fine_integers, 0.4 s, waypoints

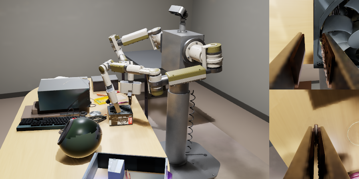R 309 -167 69, 2 -5 -100, 89 -46 4, 3. L 460 30 120, -30 6 -95, -18 -98 0, 19. Camera 944 1677 888, -32 -88 -34, -94 34 0
30917,-16651,6877,26428,16074,-155,267,45986,2956,12028,-30628,2846,4855,1884

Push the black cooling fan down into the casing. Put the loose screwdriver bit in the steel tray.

41261,-17376,8160,21402,21587,4,0,45518,7788,18368,-30427,4358,4056,3942
